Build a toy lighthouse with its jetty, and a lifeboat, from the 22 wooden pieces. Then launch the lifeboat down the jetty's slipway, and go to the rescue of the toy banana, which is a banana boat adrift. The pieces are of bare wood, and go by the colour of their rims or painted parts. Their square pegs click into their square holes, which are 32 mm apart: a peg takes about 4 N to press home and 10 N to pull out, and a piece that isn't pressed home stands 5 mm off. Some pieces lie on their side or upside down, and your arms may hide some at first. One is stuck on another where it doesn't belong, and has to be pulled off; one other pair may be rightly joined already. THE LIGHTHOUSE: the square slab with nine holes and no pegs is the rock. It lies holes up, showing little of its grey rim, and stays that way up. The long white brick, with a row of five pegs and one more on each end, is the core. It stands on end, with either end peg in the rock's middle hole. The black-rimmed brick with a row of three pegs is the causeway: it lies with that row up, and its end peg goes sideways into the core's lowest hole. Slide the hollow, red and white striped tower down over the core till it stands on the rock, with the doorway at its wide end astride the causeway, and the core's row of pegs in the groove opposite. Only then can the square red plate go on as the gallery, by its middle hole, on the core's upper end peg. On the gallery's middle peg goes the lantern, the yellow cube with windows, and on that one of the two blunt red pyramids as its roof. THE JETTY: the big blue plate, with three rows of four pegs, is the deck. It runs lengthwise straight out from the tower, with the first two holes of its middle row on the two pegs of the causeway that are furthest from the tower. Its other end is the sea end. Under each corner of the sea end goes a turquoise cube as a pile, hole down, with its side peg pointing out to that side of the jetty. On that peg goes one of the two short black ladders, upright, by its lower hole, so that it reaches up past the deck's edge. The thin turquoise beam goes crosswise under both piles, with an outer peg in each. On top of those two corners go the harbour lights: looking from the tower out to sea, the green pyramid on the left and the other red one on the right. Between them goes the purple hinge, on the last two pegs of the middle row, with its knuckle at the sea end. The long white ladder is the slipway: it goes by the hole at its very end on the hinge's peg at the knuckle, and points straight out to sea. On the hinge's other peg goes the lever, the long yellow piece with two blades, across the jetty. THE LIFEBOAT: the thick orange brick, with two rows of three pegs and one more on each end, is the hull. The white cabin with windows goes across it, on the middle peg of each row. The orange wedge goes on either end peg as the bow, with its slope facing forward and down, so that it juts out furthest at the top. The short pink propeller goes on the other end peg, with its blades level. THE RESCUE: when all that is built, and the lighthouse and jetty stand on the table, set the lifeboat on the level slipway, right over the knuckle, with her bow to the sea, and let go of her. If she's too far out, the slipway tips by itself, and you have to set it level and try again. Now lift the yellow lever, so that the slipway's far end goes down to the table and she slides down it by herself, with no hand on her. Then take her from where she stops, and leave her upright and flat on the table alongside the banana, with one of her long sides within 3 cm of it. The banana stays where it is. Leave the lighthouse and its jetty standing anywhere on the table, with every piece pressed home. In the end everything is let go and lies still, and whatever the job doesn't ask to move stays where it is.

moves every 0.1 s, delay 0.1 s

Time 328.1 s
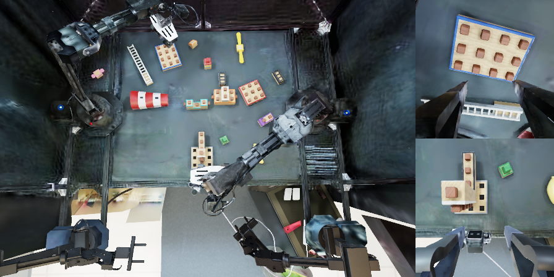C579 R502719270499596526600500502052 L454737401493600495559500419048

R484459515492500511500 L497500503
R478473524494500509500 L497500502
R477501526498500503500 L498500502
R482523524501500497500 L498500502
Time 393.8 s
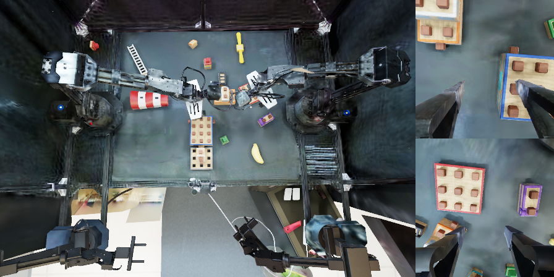C579 R548737345498600500551502414053 L494740328533594499511495401054

R503512499499500495500 L500497497
R503513498499500495500 L501497497
R503512499499500495500 L501496497
R504512499499500495500 L501497498
R504513499499500495500 L501497496
R504513498498500494500 L501497497
R504513498498500494500 L501498498
R504513499499500494500 L501497497
R503512499499500495500 L501496497
R503512499499500495500 L502497497
R511518487499499495500 L500498497
R520524476499498495500 L500497498
R523525470499497495500 L501497497
R526527471499497495500 L501497498
R530530474499498495500 L501497498
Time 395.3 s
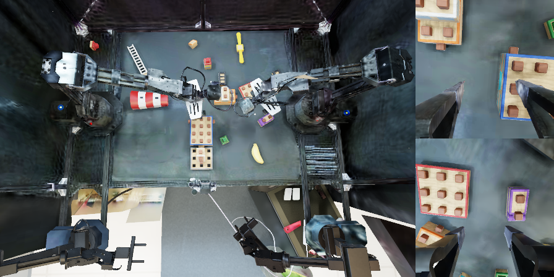C579 R554742337498600500552501415053 L494740328533594499511495401054

R530530477500499495500 L501497497
R525530483500499494500 L501498497
R521530489500499493500 L500499498
R517528494500500494500 L501497497
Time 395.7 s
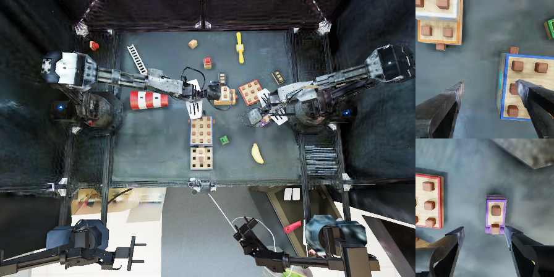C579 R561748330498600499554500416053 L494740328533594499511495401054

R515526496501500494500 L501498498
R514523496501499493500 L501497497
R512521497501500493500 L501498497
R511520499501500494500 L501497497
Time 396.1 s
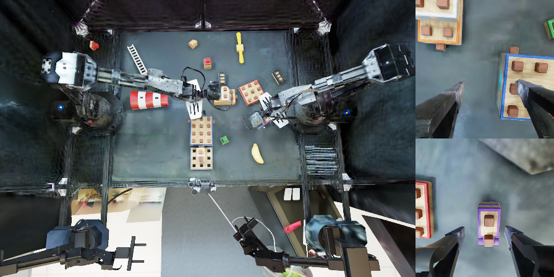C579 R563753329499600500553500415053 L494740328533594499511495401054

R510520500501499494500 L501497497
R509520501500500494500 L501497497
R508520500500500494500 L501498497
R509517501501500494500 L500498497
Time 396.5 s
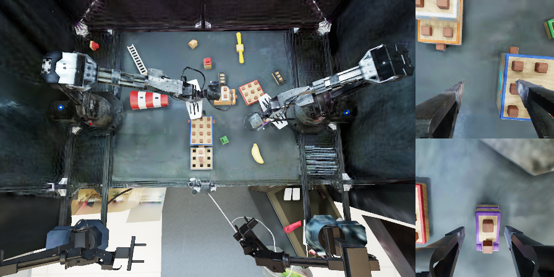C579 R563756329499600500553500415053 L494740328533594499511495401054

R509514501501500494500 L501497498
R510512501501500494500 L501497497
R509511500500500494466 L501497498
R510512501500500494466 L501498497
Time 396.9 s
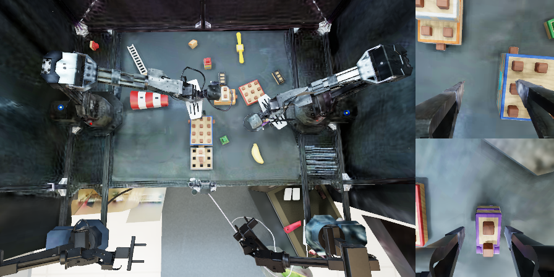C579 R563757329499600500553501415042 L494740328533594499511495401054

R509511500500500494478 L501497497
R510511501501500494489 L501497498
R509511500500500494489 L501497498
R510511500500499494489 L501497497
